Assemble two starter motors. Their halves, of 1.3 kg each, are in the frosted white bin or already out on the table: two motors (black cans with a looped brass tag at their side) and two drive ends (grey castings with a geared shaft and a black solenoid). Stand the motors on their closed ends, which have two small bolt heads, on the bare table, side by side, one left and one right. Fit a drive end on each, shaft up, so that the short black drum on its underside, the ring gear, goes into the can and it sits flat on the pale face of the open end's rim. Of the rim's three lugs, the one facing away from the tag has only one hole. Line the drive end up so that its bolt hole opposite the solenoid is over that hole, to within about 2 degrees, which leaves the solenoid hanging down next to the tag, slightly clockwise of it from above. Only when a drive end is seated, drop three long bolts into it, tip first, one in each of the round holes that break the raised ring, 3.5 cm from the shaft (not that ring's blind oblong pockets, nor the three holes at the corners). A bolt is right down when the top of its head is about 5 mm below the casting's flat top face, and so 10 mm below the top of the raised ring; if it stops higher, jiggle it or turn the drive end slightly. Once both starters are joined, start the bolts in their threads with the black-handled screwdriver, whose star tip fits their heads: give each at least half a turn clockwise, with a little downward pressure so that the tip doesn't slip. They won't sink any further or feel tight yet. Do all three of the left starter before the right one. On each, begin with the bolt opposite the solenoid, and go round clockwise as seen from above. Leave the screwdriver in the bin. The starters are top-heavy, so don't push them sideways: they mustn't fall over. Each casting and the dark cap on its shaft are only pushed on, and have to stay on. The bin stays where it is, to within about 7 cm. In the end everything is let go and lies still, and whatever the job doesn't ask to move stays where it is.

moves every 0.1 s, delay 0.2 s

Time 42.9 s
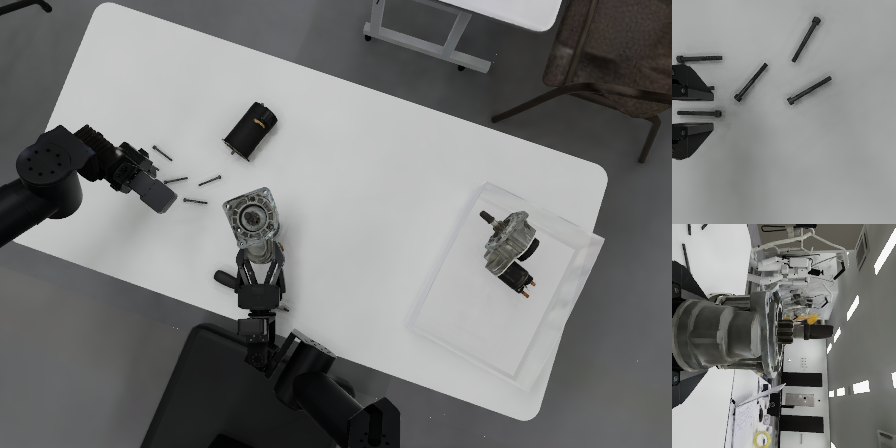C584 R461764269500498600600499500048e512718173 L398779301500600500439500421021e352685240

R499506499500500500505 L501518497500502500500
R499506494499500500506 L501513498
R499507489 L501510498
R501508481 L501507500
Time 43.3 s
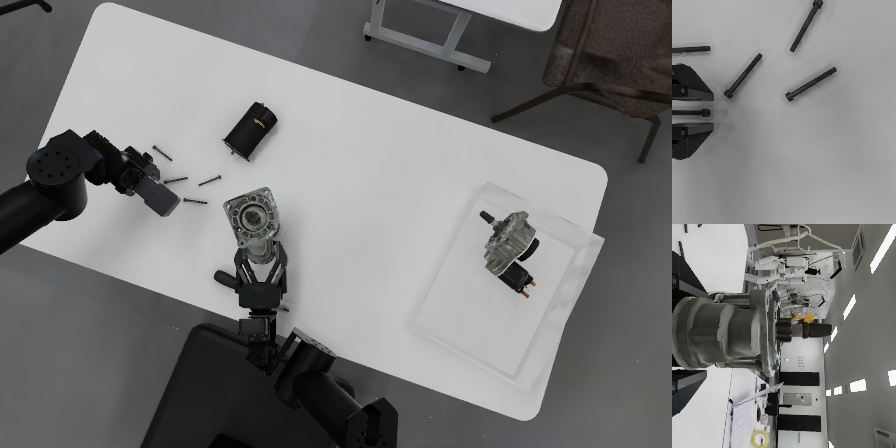C584 R461763269500497600600500500059e511719172 L398786301500600501437501422021e354688240

R502508476e511505483 L501506499
R502508471e512506479 L501504499
R505508469 L502503499
R517507467496502500500 L502501500
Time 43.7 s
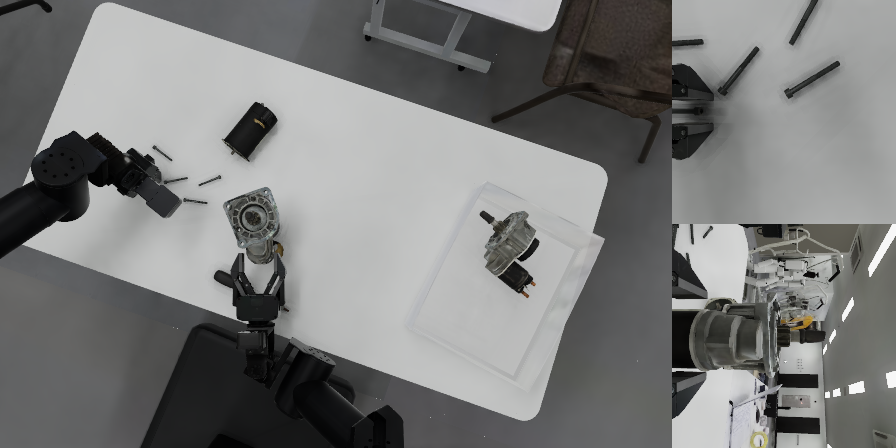C584 R460763262499496600600500501061e514719169 L398788301500600500437501422021e355689240

R529505466494503500500
R544503478491505501508 L501500500500500500480
R552500490489506503508 L501500500500500500481
R557497499488506503510e540478479 L501500500500500500490
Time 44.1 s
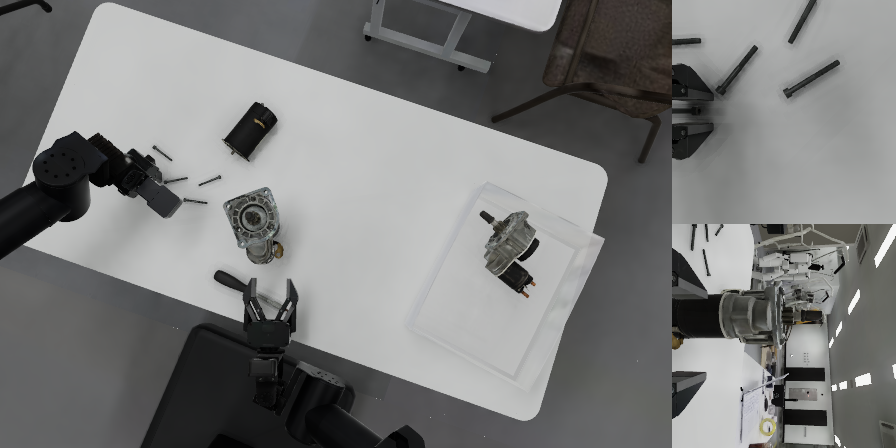C584 R467763251502499600600501498061e523718162 L398789301500600500437500422020e356689240

R556497502487507503507e537477479 L501500500500500500493
R558496504487509504509 L501500500499500500494
R556496504487508504507 L500500500499500500494
R557496504486509504509
